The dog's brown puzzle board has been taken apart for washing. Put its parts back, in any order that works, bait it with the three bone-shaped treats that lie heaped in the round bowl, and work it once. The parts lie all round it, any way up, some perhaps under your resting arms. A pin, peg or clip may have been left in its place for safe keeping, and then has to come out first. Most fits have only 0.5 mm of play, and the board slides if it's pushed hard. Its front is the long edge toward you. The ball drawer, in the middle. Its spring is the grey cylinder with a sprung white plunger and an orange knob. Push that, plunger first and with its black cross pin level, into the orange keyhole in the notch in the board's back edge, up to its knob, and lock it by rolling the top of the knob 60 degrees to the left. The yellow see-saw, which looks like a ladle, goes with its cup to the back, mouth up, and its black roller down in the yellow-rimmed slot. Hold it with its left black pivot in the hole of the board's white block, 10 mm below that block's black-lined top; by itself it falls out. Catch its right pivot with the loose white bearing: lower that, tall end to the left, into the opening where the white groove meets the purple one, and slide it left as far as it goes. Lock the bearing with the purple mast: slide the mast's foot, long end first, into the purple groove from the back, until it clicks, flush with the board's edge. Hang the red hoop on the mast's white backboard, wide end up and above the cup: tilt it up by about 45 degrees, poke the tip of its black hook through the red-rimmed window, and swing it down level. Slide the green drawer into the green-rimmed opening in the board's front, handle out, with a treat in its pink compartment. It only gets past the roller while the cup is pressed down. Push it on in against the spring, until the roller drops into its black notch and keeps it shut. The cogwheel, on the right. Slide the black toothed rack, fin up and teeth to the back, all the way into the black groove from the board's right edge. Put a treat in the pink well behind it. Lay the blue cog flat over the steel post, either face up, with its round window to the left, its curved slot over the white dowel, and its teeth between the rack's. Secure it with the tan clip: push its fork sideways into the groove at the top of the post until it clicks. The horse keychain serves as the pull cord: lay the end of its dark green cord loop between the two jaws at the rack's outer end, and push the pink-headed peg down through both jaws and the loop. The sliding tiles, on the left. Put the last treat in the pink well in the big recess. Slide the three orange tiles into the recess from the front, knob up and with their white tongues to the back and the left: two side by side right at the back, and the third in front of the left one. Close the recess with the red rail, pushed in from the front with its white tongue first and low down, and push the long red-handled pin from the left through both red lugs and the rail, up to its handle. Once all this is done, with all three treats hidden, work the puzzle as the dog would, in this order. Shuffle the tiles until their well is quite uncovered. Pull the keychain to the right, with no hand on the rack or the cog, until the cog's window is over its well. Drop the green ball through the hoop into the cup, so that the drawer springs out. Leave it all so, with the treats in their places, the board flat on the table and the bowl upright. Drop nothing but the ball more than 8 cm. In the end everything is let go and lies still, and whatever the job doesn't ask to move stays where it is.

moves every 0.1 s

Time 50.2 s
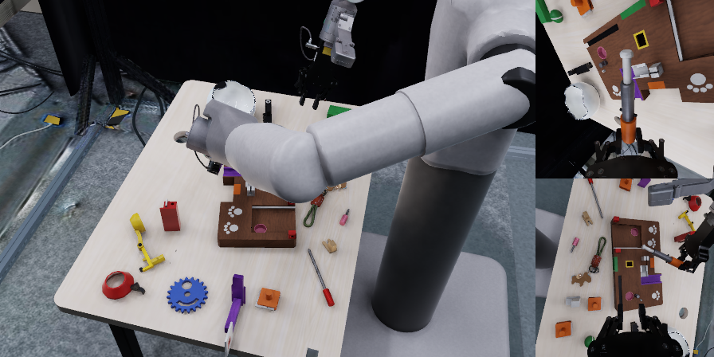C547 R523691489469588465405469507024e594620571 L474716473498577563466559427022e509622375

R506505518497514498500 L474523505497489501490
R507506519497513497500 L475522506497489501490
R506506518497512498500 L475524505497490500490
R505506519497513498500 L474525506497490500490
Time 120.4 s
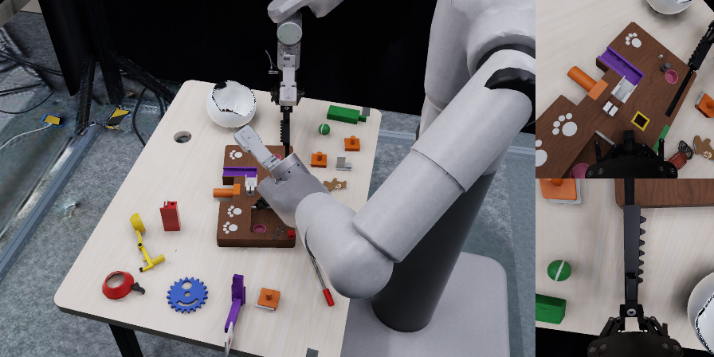C547 R514739543500600501400500503018e577628563 L502739463483581556578476558000e530649358

R500500494 L502503498
R500501494 L502503498
R500501494 L502503498
R500501494 L502503498
R500501494 L502503498
R500501494 L502503498
R500501495 L502503498
R500501495 L502503498
R500501495 L502503498
R500501495 L502503498
R500501495 L502503498
R500501495 L502503498
R500501497 L502503498
R500501499 L502503498
L502503498
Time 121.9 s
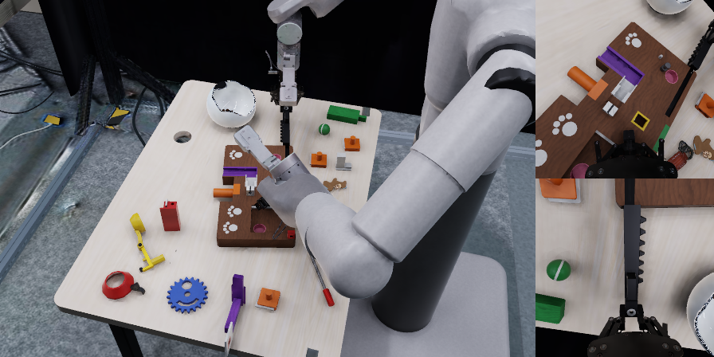C547 R514739543500600502400500503018e576628563 L502739463483581556578476558000e530649358

R501500501 L502503498
R501500503 L502503498
R501500503 L502503498
R501500502 L502503498
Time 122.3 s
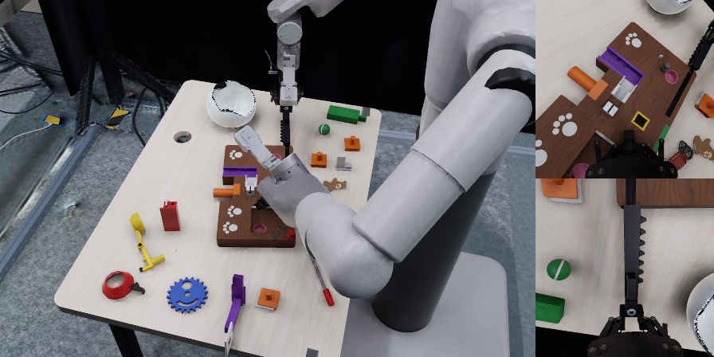C547 R514739543500600501400500502018e577628563 L502739463483581556578476558000e530649358

R501500502 L502503498
R501500502 L502503498
R501500503 L502503498
R501500503 L502503498
R501500502 L502503498
R500500503 L502503498
R500500503 L502503498
R500500503 L502503498
R500500503 L502503498
R500500503 L502503498
R500500502 L502503498
L502503498
L502503498
R501499501501500499490 L502503498
R501498500503500499490 L502503498
R499498498 L502503498
